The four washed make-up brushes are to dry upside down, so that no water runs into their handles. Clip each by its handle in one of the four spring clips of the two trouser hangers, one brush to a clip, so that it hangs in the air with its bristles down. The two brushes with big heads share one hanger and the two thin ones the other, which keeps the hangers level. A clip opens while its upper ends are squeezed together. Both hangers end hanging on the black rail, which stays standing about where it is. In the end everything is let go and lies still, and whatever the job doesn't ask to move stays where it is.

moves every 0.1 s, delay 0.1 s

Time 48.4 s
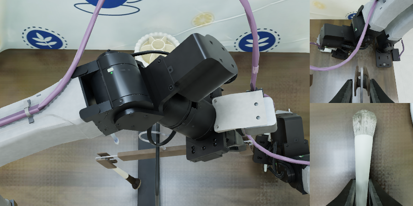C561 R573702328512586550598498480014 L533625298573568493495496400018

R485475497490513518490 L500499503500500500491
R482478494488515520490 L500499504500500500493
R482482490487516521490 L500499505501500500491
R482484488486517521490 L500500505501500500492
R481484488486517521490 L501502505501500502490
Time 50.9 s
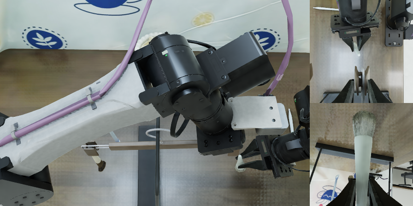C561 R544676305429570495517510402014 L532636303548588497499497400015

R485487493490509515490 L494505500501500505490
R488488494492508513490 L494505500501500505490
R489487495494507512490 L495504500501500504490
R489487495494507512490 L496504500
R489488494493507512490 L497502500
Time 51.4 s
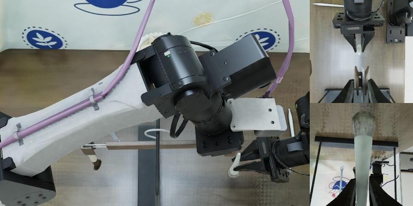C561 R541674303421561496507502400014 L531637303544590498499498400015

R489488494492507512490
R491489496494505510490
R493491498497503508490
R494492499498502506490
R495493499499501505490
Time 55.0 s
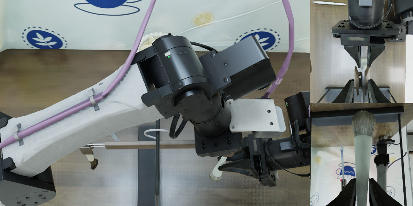C561 R531664300413550497500494400014 L531637303544590498499498400015

R500495503503499498490
R500497503503499498490
hold
hold
hold
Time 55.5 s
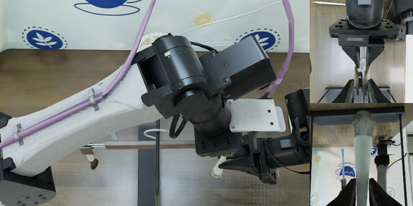C561 R531662301414552498500495400014 L531637303544590498499498400015

hold
hold
R500499500 L500501500500500500507
R500498500
R500497500 L500501500500500500514
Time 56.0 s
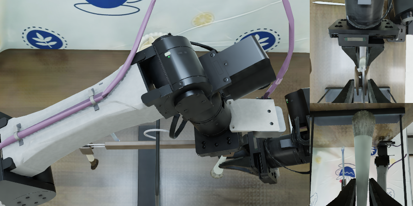C561 R531662301415552498500496400014 L531637303544590498499498400015

R500497500 L500501500500500500505
L500501500500500500525
L500501500500500500520
L499501500500500500514
hold
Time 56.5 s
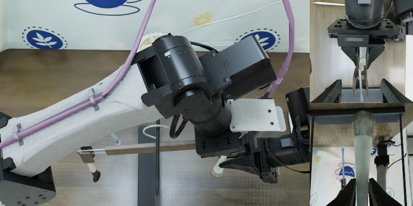C561 R531662301415552498500496400014 L531637303544590498499498400044

hold
L499497500
R500500500500501501517 L495486500500500497500
R500500500500501501517 L491477499500500495500
R505502500500500500515 L489468502500500491500
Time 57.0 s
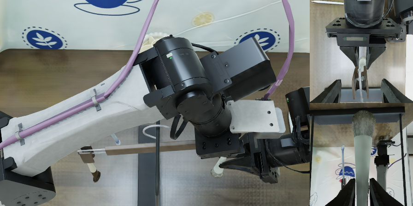C561 R531662301415552498500496400029 L531637302545590498499498400044

R510505501501500499500 L488463507500500488500
R519509500504497495500 L491466515500500485500
R525511500508494492500 L497475519500501485500
R526513499512489487500 L502484522501502486500
R526516496515485484500 L506488523501503486500
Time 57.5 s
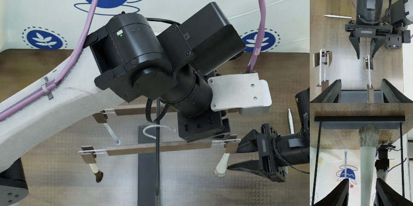C561 R538664303418557499502501400030 L526625308559581498501497400044

R524517495516483482500 L507491523502503489500
R524517497516482482500 L506491523502503491500
R525518501515483481500 L506492520502503493500
R526519505515483481500 L506497517501503496500
R527520508516483481500 L506501515501503498500
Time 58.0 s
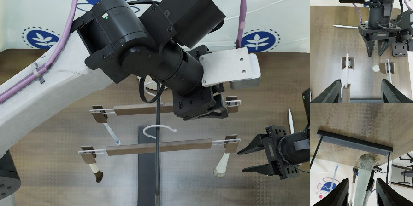C561 R546670303432573497524518405030 L526622316566575498500498400044

R528520512516483481500 L507507513
R530521516517483481500 L506514510
R531521521518483481500 L506515509499502503500
R532522523519483481500 L506516507499502503500
R532522525519483481500 L506517506499501503500
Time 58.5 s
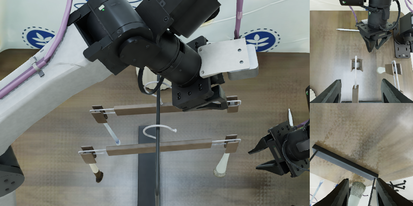C561 R555676308449586499547527416030 L527622318567574498498499400044

R533523525519482481500 L504514505
R533524523517482480500 L504512505
R533525521516483479500 L504510505
R533525519515483479500 L504509505
R533524518515483479500 L504509505
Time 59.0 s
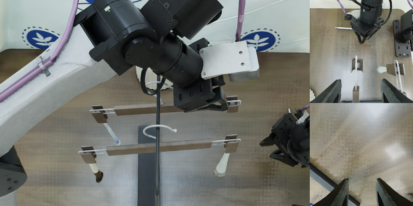C561 R566683316468594510569530434030 L527624319566575498498499400044

R533523519516483479500 L504509505
R532521519516483480500 L503508504
R532520520516483480500 L502505502
R531517522517483480500
R531516523518483480500
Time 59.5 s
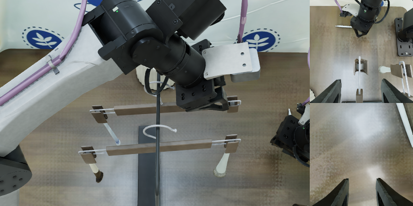C561 R576689322486597521586523454030 L528626320565576497498498400044

R530515523518483481500
R530513523519483481500
R529512523519483481500
R526510522517484482500
R522507520515487484500
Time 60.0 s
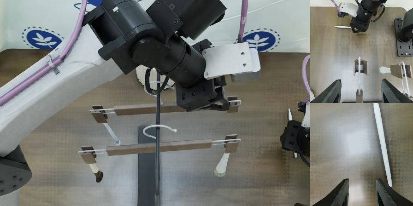C561 R585695328498593537596512476030 L528626320565576497498498400044

R517507518512490487500
R514508515509493489500
R512509512507495491500
R511508510506497493500
R511508508506498494500
